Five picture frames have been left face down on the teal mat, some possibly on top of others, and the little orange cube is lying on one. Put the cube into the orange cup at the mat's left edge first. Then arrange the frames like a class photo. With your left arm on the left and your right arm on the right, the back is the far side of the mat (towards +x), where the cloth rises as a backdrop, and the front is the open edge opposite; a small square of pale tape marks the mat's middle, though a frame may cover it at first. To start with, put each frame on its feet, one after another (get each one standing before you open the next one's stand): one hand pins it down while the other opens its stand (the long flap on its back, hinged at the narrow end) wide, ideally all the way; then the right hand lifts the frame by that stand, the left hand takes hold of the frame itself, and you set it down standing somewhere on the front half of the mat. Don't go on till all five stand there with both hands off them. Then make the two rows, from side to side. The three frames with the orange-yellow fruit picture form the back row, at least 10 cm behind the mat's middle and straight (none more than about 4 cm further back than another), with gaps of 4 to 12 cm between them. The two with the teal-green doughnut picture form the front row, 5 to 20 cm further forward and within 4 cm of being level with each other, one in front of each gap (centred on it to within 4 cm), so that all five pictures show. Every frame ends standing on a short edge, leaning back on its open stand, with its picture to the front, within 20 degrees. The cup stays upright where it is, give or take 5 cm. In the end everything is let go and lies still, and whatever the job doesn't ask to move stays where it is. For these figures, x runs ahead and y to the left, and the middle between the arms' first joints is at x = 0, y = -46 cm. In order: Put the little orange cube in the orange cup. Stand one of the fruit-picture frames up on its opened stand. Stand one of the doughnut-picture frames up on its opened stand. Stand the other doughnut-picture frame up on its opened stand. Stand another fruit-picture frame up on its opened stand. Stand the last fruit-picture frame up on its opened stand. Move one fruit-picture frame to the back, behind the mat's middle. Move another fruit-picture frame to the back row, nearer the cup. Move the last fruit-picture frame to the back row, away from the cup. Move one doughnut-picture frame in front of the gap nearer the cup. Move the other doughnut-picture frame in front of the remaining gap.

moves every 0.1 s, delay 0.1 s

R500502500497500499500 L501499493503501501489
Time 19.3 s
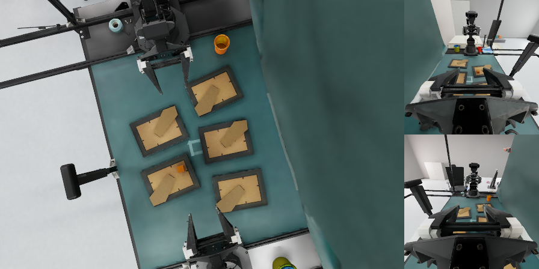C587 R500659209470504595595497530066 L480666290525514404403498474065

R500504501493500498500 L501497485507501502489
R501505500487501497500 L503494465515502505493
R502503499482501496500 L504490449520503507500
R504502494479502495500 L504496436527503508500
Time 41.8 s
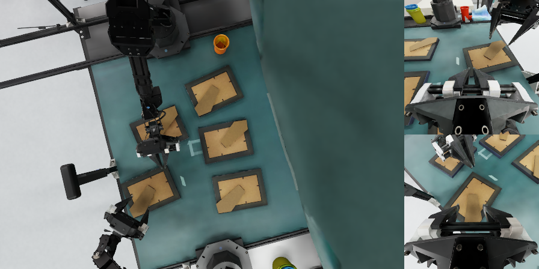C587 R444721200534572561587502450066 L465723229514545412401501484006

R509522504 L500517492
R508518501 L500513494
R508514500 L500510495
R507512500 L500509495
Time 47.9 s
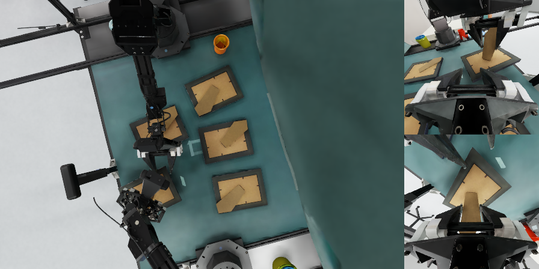C587 R450709201490600499591509459047 L467709224508524403401517496049

R515452435509465508490 L510435465470519475500
R521461441509463508490 L505442475471521475500
R523467449510462508490 L503446483472522474500
R522473464510462508490 L502456494473524474500
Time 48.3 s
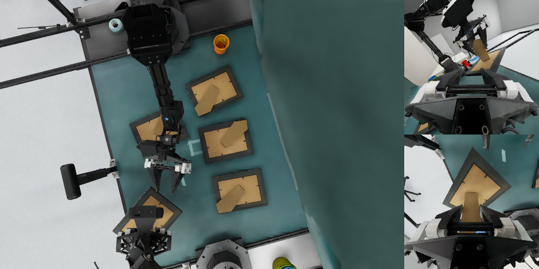C587 R456693181480598504598519503047 L470690212486492401411545509051

R518475475511462507490 L502463502475525474500
R513477491512463507490 L503474512478527474500
R509477502513463506490 L506482519480527474500
R505475516514465506490 L508491521485523478500
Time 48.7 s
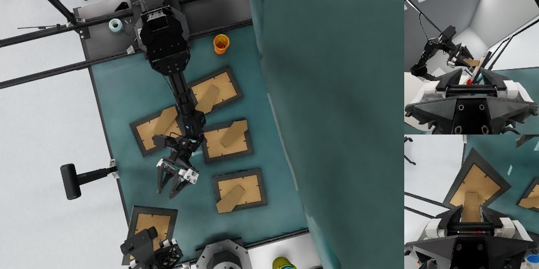C587 R462684174470595507583522552047 L471682213451477416434573518051

R502473526515466506490 L507495521489520482500
R500469531516469506490 L505496515493513488500
R500469532516472506490 L503495511495509493500
R499477524512479505490 L501492505496504496500
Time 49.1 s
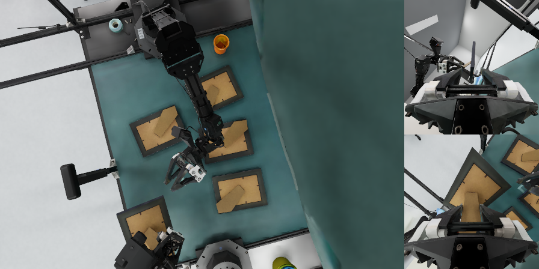C587 R465676182463592510552512585047 L474684220431481430454586522051

R497483518509486504490 L501490502497502499500
R495489510504493503490 L500489500497500500500
R494493505502497502490 L502488500497500500500
R494496502 L502489500
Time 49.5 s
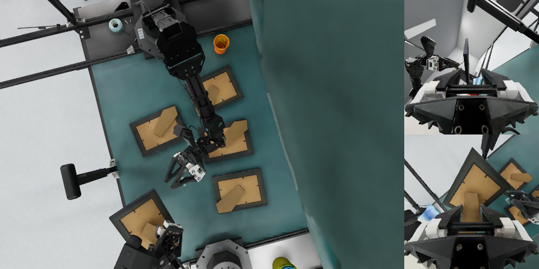C587 R466671187459590513538504593047 L474684221428482433457587523051

R494496502 L502489500
R494496502 L502490500
R494496502 L501491500
R495497502 L501492500
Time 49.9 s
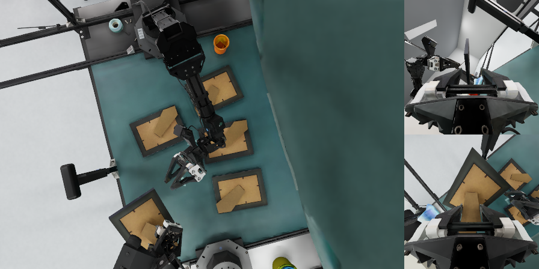C587 R466671187459590513538504593047 L474683221428481433457587522051

R497498501 L500494500
R498499500 L500495500
L499496500
L499497500
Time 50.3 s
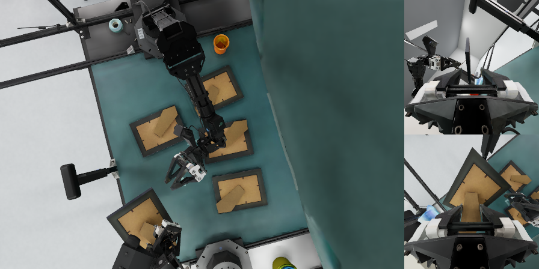C587 R465671188458590513537504593047 L474682220428481433457587521051

L499497500
hold
hold
hold
